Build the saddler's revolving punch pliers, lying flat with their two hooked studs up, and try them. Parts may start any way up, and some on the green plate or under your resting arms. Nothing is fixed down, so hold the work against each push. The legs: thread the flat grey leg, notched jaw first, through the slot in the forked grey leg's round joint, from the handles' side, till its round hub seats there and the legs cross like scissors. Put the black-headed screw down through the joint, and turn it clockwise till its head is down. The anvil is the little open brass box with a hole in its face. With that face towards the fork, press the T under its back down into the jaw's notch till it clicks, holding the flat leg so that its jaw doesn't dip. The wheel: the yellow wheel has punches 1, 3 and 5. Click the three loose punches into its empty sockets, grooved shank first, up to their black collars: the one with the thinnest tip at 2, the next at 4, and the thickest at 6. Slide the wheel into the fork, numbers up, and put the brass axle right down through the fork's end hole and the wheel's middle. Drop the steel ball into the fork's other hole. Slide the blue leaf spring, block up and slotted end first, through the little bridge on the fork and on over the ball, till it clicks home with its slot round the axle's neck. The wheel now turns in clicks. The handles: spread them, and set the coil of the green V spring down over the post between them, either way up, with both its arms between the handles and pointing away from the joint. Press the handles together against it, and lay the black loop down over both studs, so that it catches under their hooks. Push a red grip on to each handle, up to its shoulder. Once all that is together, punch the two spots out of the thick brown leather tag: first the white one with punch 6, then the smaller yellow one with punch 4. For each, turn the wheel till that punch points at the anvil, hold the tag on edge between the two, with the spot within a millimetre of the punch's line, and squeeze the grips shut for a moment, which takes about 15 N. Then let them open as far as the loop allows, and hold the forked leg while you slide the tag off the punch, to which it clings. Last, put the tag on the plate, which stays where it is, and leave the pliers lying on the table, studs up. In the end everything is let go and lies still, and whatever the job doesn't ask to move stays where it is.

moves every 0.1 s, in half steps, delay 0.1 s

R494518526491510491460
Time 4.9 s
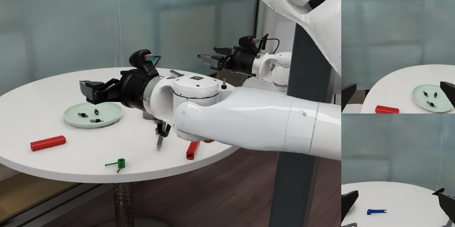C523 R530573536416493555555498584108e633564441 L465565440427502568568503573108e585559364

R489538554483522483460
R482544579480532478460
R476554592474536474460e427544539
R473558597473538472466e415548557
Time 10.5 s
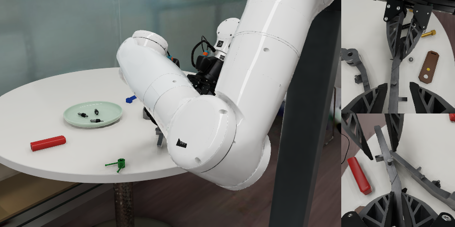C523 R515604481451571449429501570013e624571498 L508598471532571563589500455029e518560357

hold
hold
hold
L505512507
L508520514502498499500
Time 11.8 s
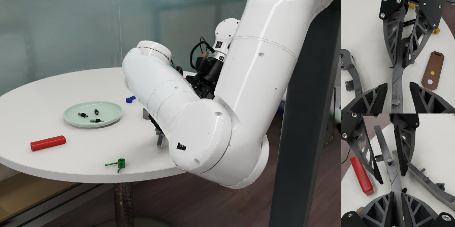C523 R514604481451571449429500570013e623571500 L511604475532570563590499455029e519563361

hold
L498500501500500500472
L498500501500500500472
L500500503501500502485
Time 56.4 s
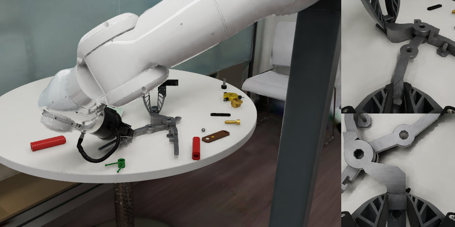C523 R490615506500596474400500500022e564525529 L475617477545558568583499445012e486538378

L513498501500494500490
L511498502500492500490
L513498501500492500490
L513498501502494499490
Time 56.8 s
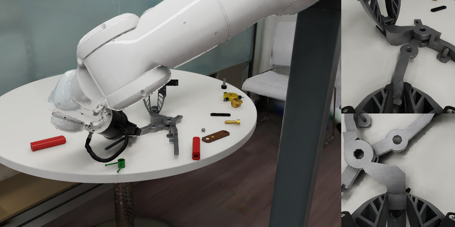C523 R490615506500596474400500500022e564525529 L478617478541558570586500449012e486538375

L513498501502494499490
L507498500
L507498500500494500490
L508498501500492500490
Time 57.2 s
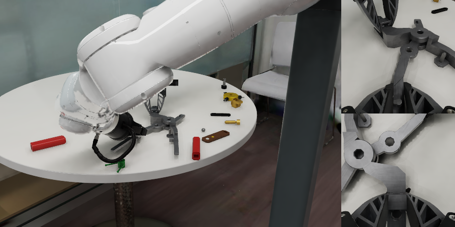C523 R490615506500596474400500500022e564525529 L480617478539558571588500452012e487538372

L514498500500494500490
L509498499
L508498501500496500490e509508489
L509498503e509508489
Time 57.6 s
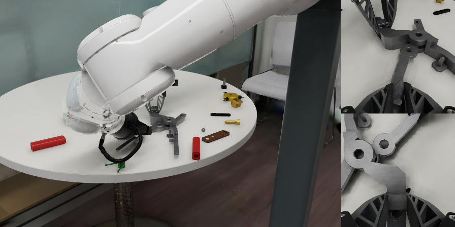C523 R490615506500596474400500500022e564525529 L482617478536558573590500455012e488538370

L514498502502496499490
L506498501
L507498500500496500490
L508498501
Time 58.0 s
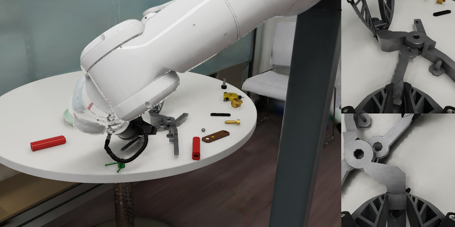C523 R490615506500596474400500500022e564525529 L485617479535558574591500458012e489539369

L514498502500496500490
L508498501
L508498501
L508498504502496499490
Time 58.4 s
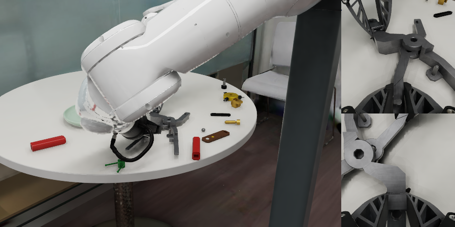C523 R490615506500596474400500500022e564525529 L487617480533558574591500459012e489539368

L512498506
L508498501
L505498504500496500490
L508498504
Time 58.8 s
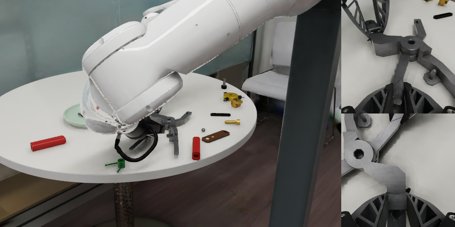C523 R490615506500596474400500500022e564525529 L489617480532558575592500461012e490540367

L508498504
L505498504
L502498503
L505498504
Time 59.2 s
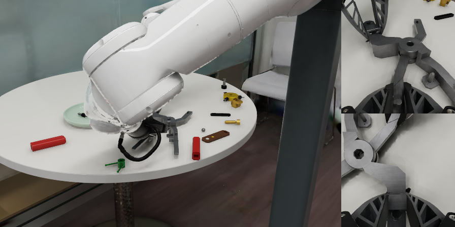C523 R490615506500597474400500500022e564525529 L490617481531558575592500462012e490540367

L505498504
L508498504
L505498504
L504498502
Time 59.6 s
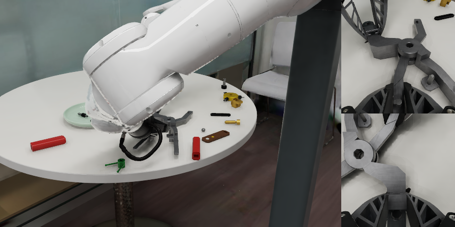C523 R490615506500597474400500500022e564525529 L491617481531558575593500462012e490540367

L504498502
L504498502
L504498502
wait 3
L504498502
L505500504
L508500504
L508498504
L507498503
L507500503
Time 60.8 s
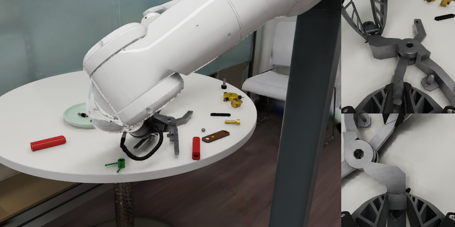C523 R490615507501597474400501500022e564525529 L491617482530558575593500463012e490540367

L507500503
L507500503
L507500503
L507500503
L507500503
L507500503
R502498499500506500490 L497496500500506500490
R502496499500512500490 L488494496498510501490
R503494500500522503490 L480492499500522500490
R504492502500532503490 L475492503500530500490
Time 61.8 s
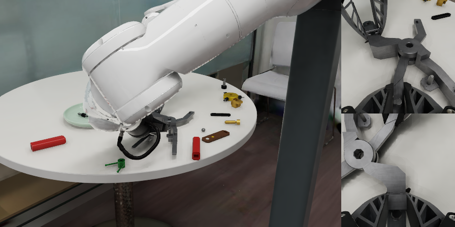C523 R491615506499596474400501509022e566525530 L490617481537559572589499455012e489540370

R507496503501534502490 L475496506500530500490
R506498501501528502490 L480498507500526500490
R506500501501522502490 L483500507500520500490
R506500501500522500490 L483500507500520500490
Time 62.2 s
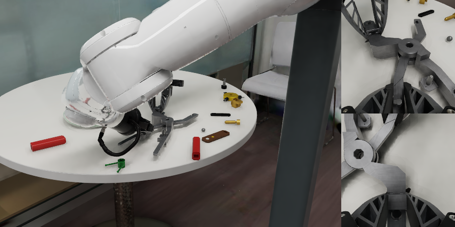C523 R493614506493597475405501530022e571526533 L486616482550558564579499438012e486540380

R506502498500524500490 L483502504500522500490
R503502500501518502490 L486502505501516502490
R501502502501510502490 L489502505501510502490
R500504500501508502490 L492502503500506500490
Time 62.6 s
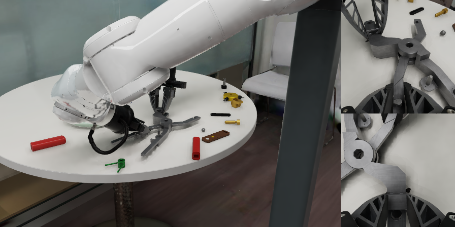C523 R494615506491597476409501541022e574527535 L484617482558558557571500429012e486541387

L492500503
L494498502
L496498501
L496498501
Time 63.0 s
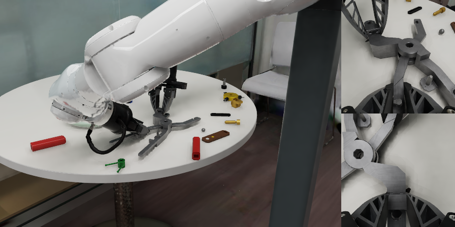C523 R494615506490597477410501544022e575528535 L484617482559558556570499428012e486541389

L496498501
L496498501
L496498501
L496498501
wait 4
R500500500500500500514 L498500501500500500514
R500500500500500500508 L498500501500500500509
R502500499500500500506 L500500500500502500506
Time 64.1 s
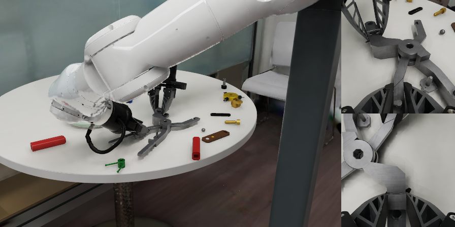C523 R493615506489597477410500544031e575528535 L484617483559558557570499428021e486541390

L499504496
L498504497
L498504497
L498504497
R502490503 L491498491
R503480505 L485490486
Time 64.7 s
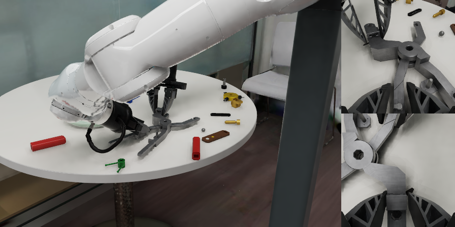C523 R494615506489597477410500544030e575527535 L484616483560558556569499428020e485540389

R501466509 L475480478
R502458510 L473472475
R521470534502508499507 L480482482
R542488556502514496507 L491494491
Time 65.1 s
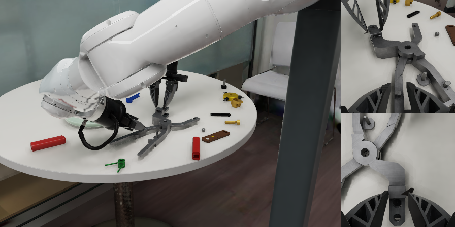C523 R496608509489597478411500545033e579524538 L479612479559558556569500428020e484538387

R563498583505520494500
R572498596507524493500
R579498603507526493500
R579498603507526493500e576496515
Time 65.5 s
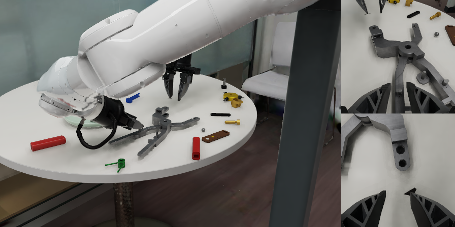C523 R509608528490598484420502560037e591522542 L480612479559558556569500428020e484538387

R579498603507526493500e570500510
R576500598505526494500
R577500600505526494500
R579500603506526491500
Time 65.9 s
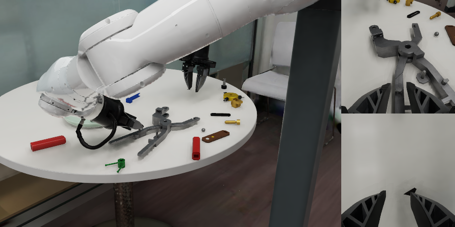C523 R525608549492599490432502573037e604520544 L479612479559558556569499428020e484538387

R580500605506526491500
R579498606507528493500
R580498608507528493500
R579498606507526493500
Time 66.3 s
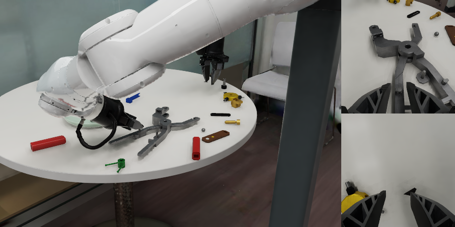C523 R541608570497600496447502585037e612518544 L479612479559558556569499428020e484538387

R569500591507524493500
R558500576505520494500e513506498
R533498540503510498500e508508497
R511500512
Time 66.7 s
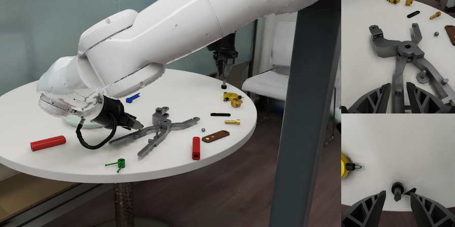C523 R553608585500600500459500591037e615518544 L479612479559558556569499428020e484538387

hold
hold
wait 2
R500522497498490501500
R500546497498480501500
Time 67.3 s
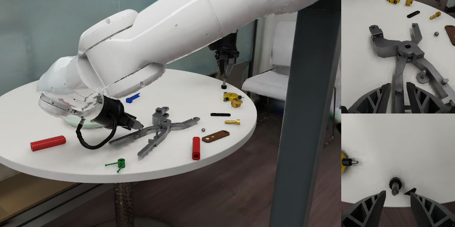C523 R552611584499600500454500589037e615519544 L479612479559558556569499428020e484538387

R506552498499488498500
R507544500
R506530501
R506522501
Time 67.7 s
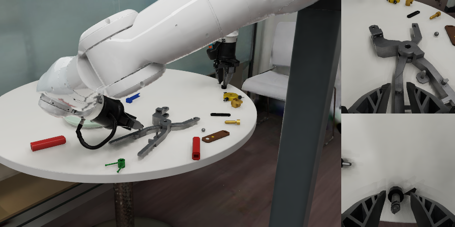C523 R552618584500600500451500587037e613521543 L479612479559558556569499428020e484538387

R504512502
R503506500
R501502502500498500463
R503500500500498500463
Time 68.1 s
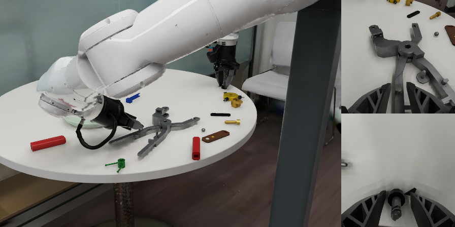C523 R552619584499600499450500587023e612522543 L479612479559558556569499428020e484538387

R504500502500500497477
R504500502500500497480
R501500502500500500480
R504500502500500500480
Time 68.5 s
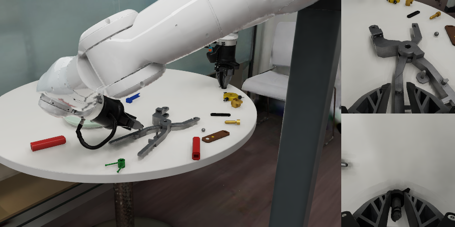C523 R552619584500600500450500587021e612522543 L479612479559558556569499428020e484538387

R504488502
R503476500
R477468474492496513490 L501488504496494488517
R456466448486492525490 L501476509493488476516
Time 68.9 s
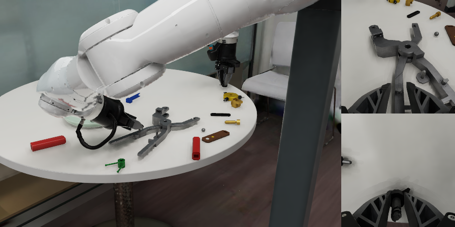C523 R551616582497600497449501586021e615521543 L480611478560557556570496429027e484538388

R436460423478490535490 L500464517492482464510
R425454406474488540490 L500456522491480455500
R420450402474486543490 L500456522490478454500
R421450401475486544490 L500456522491478455500
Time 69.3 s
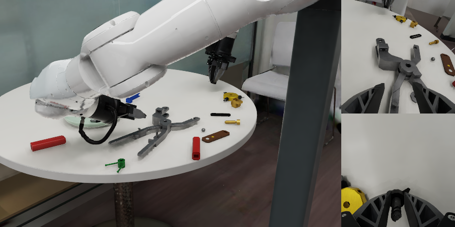C523 R536606564470593479442500582021e621521542 L480603482567542561574469440036e485540390

R424450402474486543490e520518491 L501456519491478455500
R425450399472486544490e511526492 L499454520490478454500
R422450398472486544490 L501454519491478452500
R425454399474486543490 L501456519492478454500
